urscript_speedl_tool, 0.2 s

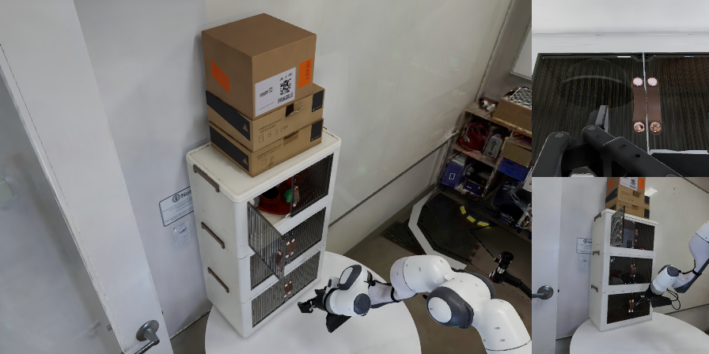R 168 1460 975, -45 70 55, -77 0 -63, 89. Camera 1664, 0 64 77, 100 0 0

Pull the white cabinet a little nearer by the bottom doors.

speedl(in_tool([-0.006, 0.008, 0.069, 0.00, 0.00, 0.00]), a=5)
rq_move(51)
